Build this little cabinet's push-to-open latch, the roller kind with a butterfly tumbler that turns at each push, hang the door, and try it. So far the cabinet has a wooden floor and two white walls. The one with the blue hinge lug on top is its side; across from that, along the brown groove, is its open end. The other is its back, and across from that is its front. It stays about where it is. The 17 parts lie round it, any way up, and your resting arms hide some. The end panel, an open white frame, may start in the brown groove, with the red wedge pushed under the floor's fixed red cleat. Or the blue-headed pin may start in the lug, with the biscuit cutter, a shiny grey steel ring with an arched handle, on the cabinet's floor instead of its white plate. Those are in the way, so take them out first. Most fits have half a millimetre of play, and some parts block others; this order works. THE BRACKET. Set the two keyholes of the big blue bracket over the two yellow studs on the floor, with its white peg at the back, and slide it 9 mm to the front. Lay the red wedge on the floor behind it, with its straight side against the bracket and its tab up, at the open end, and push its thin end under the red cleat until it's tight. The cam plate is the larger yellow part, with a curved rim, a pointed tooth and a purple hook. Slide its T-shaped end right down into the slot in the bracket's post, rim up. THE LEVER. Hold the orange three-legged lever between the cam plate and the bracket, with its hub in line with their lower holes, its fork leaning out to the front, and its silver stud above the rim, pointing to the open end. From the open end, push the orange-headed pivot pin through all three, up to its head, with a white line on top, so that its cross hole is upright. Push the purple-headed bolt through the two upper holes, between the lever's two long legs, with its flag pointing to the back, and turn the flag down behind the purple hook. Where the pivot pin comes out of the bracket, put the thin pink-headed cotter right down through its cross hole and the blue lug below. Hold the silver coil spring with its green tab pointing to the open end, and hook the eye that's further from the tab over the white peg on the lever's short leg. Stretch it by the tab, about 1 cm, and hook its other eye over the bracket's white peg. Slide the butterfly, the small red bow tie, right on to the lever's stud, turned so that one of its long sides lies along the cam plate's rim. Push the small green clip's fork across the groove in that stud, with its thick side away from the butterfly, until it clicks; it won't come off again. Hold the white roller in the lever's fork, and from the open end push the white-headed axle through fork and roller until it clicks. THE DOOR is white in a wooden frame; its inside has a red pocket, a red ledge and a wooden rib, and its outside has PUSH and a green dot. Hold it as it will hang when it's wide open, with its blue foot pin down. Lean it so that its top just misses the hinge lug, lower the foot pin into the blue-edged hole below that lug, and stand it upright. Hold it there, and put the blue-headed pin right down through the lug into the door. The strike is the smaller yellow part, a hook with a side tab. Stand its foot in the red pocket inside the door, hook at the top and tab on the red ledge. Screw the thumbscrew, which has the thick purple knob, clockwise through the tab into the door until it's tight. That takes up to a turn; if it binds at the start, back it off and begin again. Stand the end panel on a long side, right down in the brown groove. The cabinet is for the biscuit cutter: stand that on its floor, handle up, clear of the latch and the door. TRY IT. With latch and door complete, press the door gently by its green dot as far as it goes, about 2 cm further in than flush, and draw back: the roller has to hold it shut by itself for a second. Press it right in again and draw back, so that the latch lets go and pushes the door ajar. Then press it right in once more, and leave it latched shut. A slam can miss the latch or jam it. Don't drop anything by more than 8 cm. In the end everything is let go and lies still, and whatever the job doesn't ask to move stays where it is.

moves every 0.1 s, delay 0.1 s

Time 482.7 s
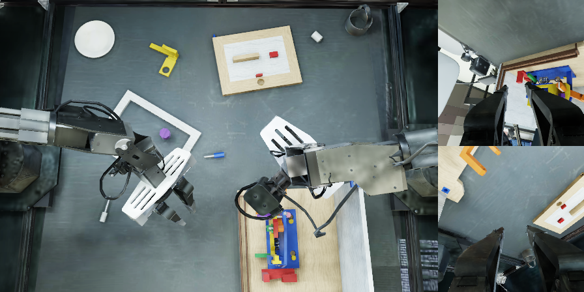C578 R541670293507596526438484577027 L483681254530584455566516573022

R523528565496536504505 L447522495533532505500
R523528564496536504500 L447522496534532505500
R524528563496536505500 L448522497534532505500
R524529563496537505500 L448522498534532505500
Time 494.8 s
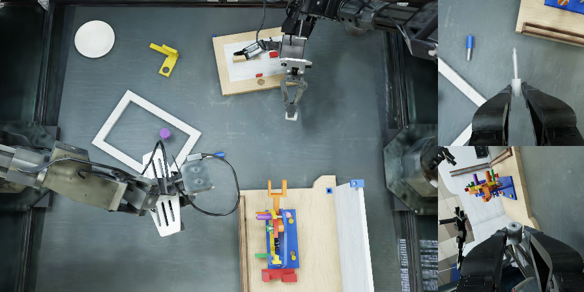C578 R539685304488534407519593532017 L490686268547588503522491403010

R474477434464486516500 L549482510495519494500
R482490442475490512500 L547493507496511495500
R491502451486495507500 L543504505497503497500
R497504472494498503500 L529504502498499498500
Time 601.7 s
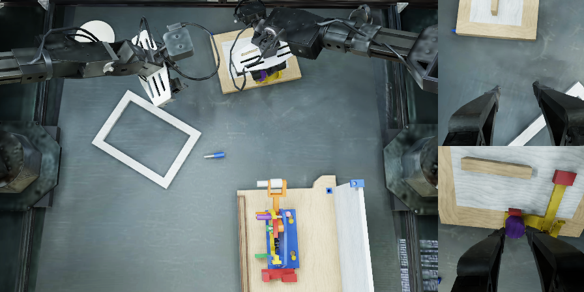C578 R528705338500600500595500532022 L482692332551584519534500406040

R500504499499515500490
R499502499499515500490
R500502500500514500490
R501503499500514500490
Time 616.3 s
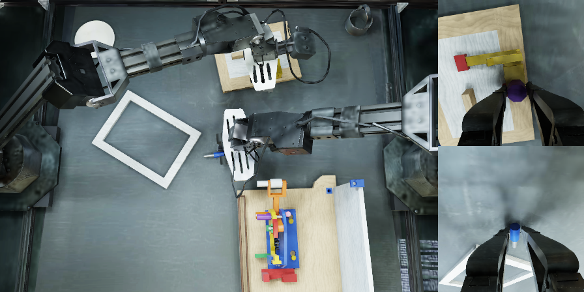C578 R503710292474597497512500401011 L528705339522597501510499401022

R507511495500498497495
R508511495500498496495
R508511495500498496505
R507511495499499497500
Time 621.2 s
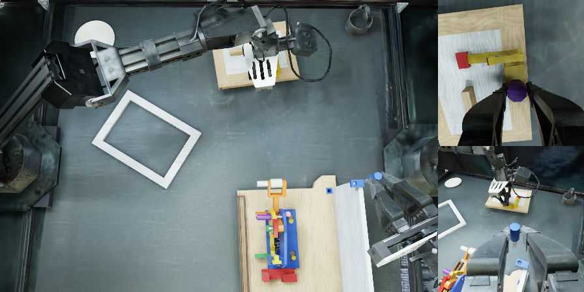C578 R564643271461530587592504540011 L526700338518598500509498400022

R501514499506498497490 L506482503502499496490
R501507499505499498490 L506482503502500496490
R500506499505499498490 L506482503501500495490
R500505499505499499490 L507482502501500495490
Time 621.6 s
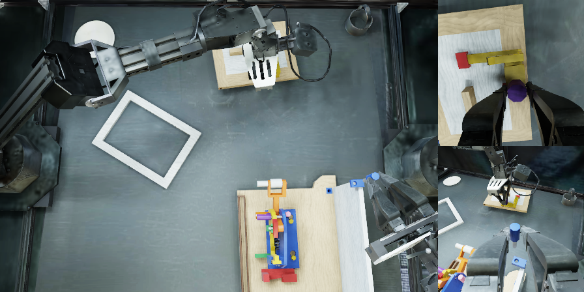C578 R564645272461529587592503540011 L526700338518598500510498400022

R500505499506499498490 L507482503502500495490
R501505499506499498490 L506482503502500496490
R500505498505499498490 L506482503502500496490
R501505499505499498490 L506482503502500496490
R500505499505499498490 L507482503502500496490
R500504499505499498490 L507482503502500496490
R501505499505499498490 L507482503502500495490
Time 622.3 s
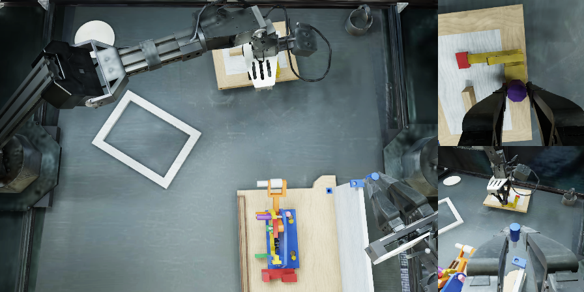C578 R564645271461529587592503540011 L526700338518598499510498400022

R501504499505499498490 L508481504502500495490
R500504499505499498490 L508482503502500495490
R500504499505499499490 L506482502502500496490
R500504499505499499490 L507482503502500495490
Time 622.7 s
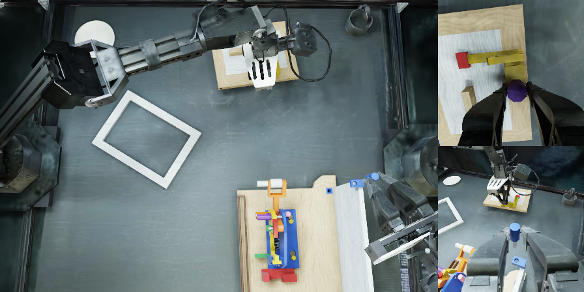C578 R564645271461530587592503540011 L526700338518598500510498400022

R500504499505499498490 L506482503502500495490
R500504499505499498490 L506482503502500496490
R500504499506499498490 L507482502501500496490
R500504499505499498490 L507482503501500496490
R500504499505499498490 L507482504502500495490
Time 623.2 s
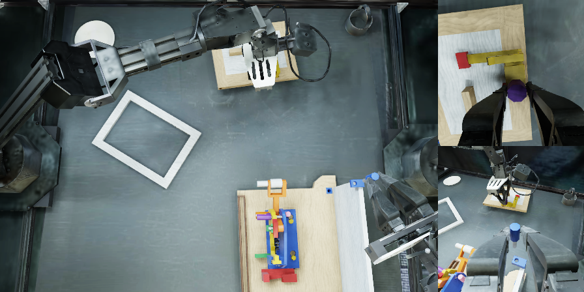C578 R564645271461529587592503540011 L526700338518598499510498400022

R501504499505499498490 L507483503502500495490
R500504499506499498490 L507484502502500496490
R500504499505499498490 L506484502501500496490
R500504499506499498490 L506483502501500496490
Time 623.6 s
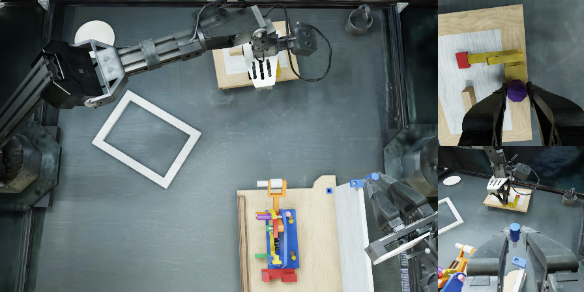C578 R564645271461529587592503540011 L526700338518598500510498400022

R500504499505499498490 L507483503502500496490
R500504499505499498490 L507483502502500496490
R500504499505499498490 L507483503502500495490
R500504499505499498490 L508483503502500495490
R500504499506499498490 L507483503502500496490
R500504499506499498490 L506482502501500496490
R500504499506499498490 L507483503501500496490
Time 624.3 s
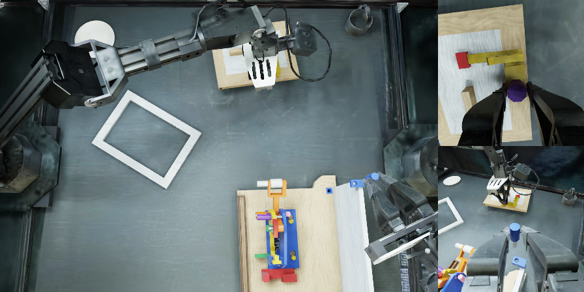C578 R564645271461529587592503540011 L526700338518598500510498400022

R501504499505499498490 L508482503502500495490
R500504499505499498490 L508483502502500495490
R500503499504499499490 L507483503502500495490
R500502499504499499490 L507483503502500496490
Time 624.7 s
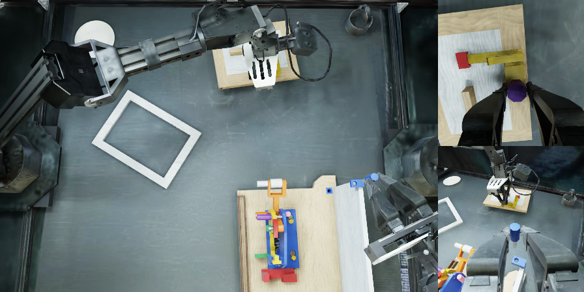C578 R564646271461529587591502540011 L526700338519598500510498400022

R501503500504500499490 L506483503501500496490
R501503500504500499490 L506483503502500496490
R501502500504499499490 L507483503502500496490
R500502499503499499490 L507482503502500496490
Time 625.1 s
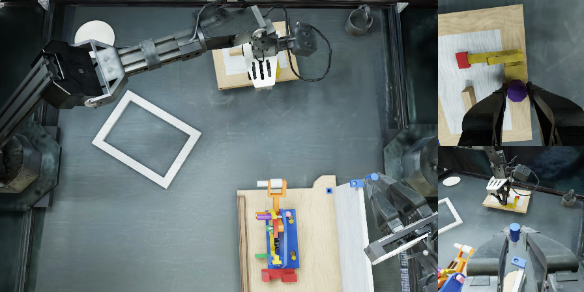C578 R564646271461528588591502540011 L526700338518598500510498400022

R500502499503500499490 L507483503502500495490
R500502499503500499490 L508482504502500495490
R500502499503499499490 L508483503502500495490
R500502500503499499490 L506483502501500496490
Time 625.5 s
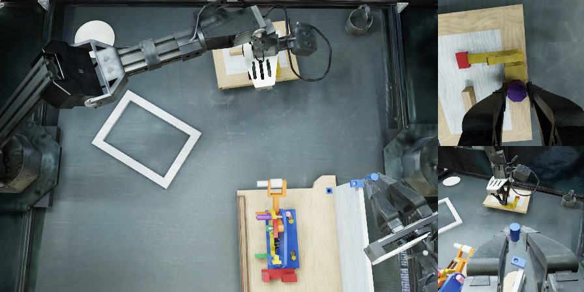C578 R564646271461528588591502540011 L526700338518598500510498400022

R501502499503500499490 L507483502501500496490
R501502499503500499490 L504465503502500496490
R501502499503500499490 L502449502502500495490
R500502499503499499490 L506435503503495491490
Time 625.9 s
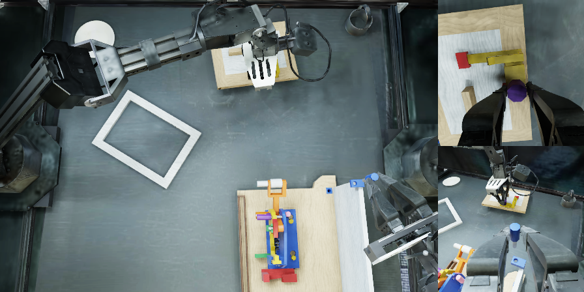C578 R564646271461528588591502540011 L525697337517599499509497400022

R500502500503500499490 L512429501504489486490
L519435498504482480490
L524444495504479476490
L525451490502478474490
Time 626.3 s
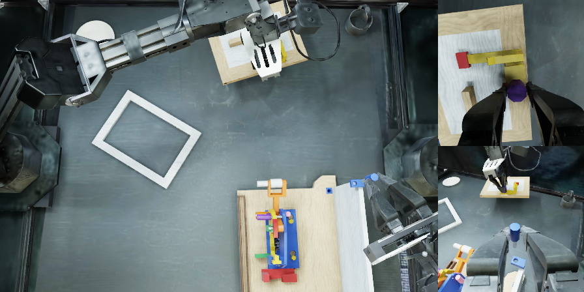C578 R564646271461527588591501540011 L529680337532594507530497405022

L523452488500479473490
L520451487498480472490
L517451487497481471490
L514449485495482470490
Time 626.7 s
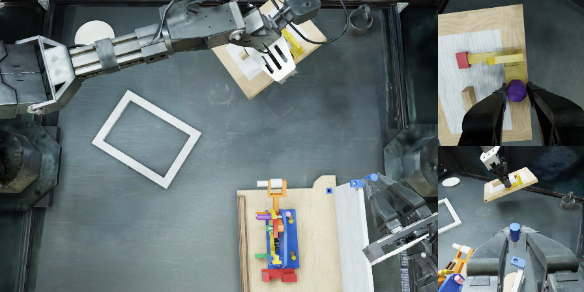C578 R564646271461526588591500540011 L535671333552584515550484415022

L511450483493484470490
L513455482492487469490
L516463482490488469490
L524475483490492468490
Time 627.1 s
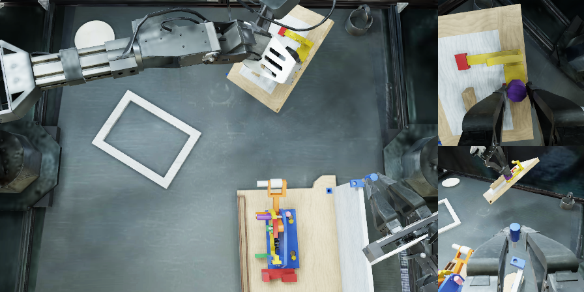C578 R564646271461526588591500540011 L538660326573565520558457431022

L529484483491496467490
L531492482492499465490
L530501482492500465490
L522508481489501468490
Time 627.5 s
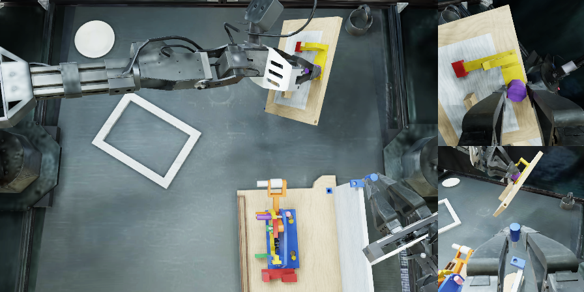C578 R564646271461526588591500540011 L547656320591536520540429443022

L514506481486502471490
L507503483481502474490
L503501484478502477490
L499500486476503479490
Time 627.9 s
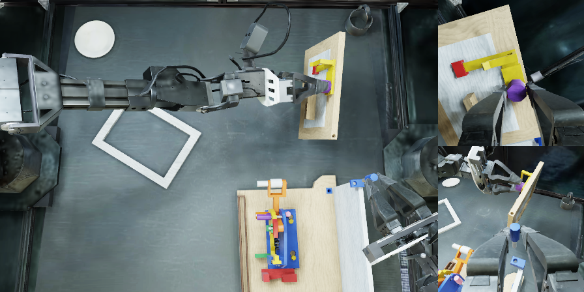C578 R564646271461526588591500540011 L551660314599507515513409461022

L496499485476504479490
L500503476480504483490
L505506467485504487490
L510510461492502492490
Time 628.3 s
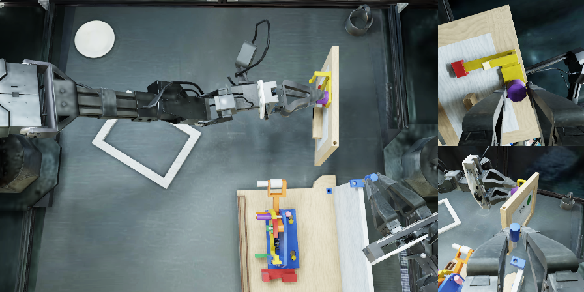C578 R564646271461526588591500540011 L551661308599490513492401489022

L513511460497501495490
L511503475500500497490
L507495491500500497490
L505491503501499496490
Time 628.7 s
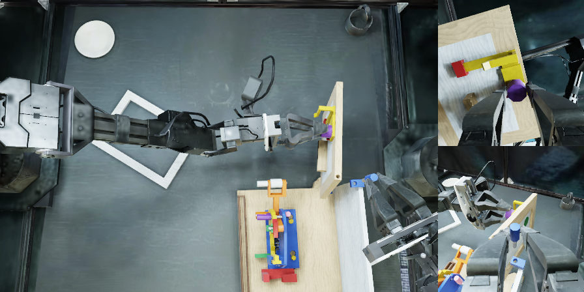C578 R564646271461526588591500540011 L553666294599489510489401495022

L504492507501499497490
L504492507501499497490
L504492507501499497490
L504492506501499497490
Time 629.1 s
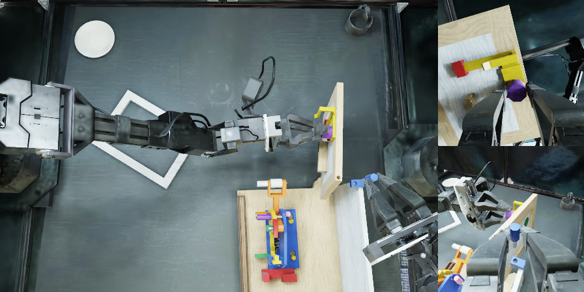C578 R564646271461526588591500540011 L553666295599489511489401495022

L504492505501499497490
L504492505501499497490
L504493504501499497490
L504492504501499497490
L504492504501499497490
L504492505501499497490
L504493504501499497490
L504492504501499497490
L504491504502499497490
L504492503502499497490
L503493503501499497490
L504491503501500497490
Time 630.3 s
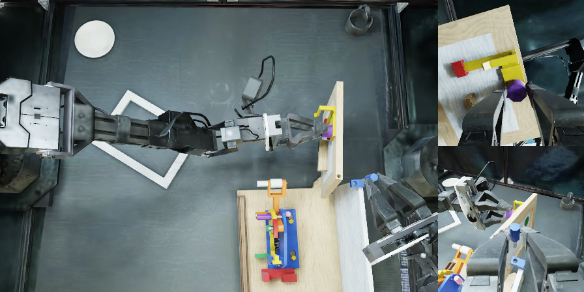C578 R564646271461526588591500540011 L553666295599489511489401496022

L504492503501500497490
L503493503501500497490
L504491504501499496490
L503493504501499497490
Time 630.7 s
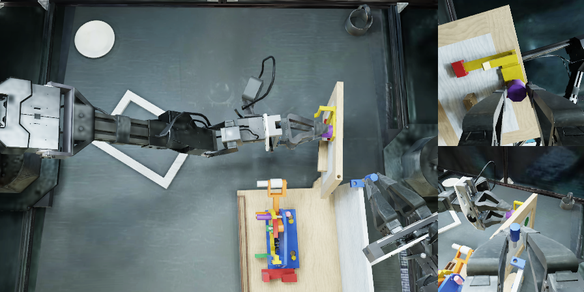C578 R564646271461526588591500540011 L553666295599489511489401496022

L503492504501499497490
L504492504501499497490
L504492503501500497490
L504493501505499496490
L504495499508498495490
L504496498511498494490
L504496496511498493490
L505498495509499494490
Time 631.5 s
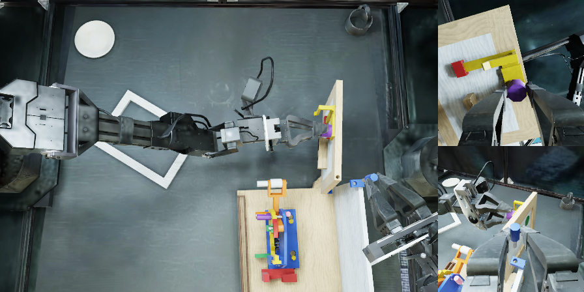C578 R564646271461526588591500540011 L553668295598486512487402487022

L506499495506499495490
L506498497504499496490
L507498499503500496490
L507499499502500496490
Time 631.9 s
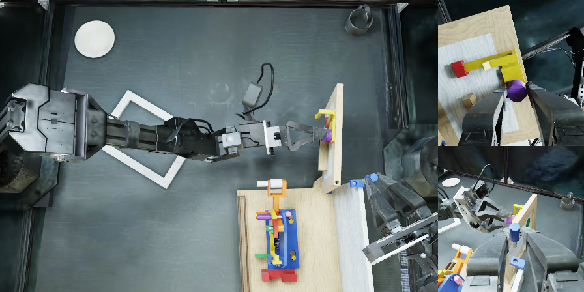C578 R564646271461526588591500540011 L554670294598483512485403481022

L507497500502500496490
L505494500502500497490
L504492500502500497490
L504492499502500497490
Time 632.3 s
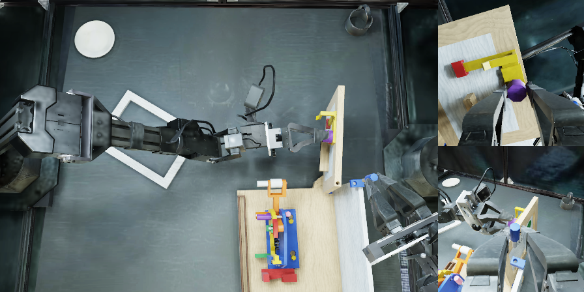C578 R564646271461526588591500540011 L555671294598483511485403481022

L504492499502500497490
L504492499502500497490
L503492499501500497490
L503492500501500497490
L503493500501500497490
L502494500
L502495499
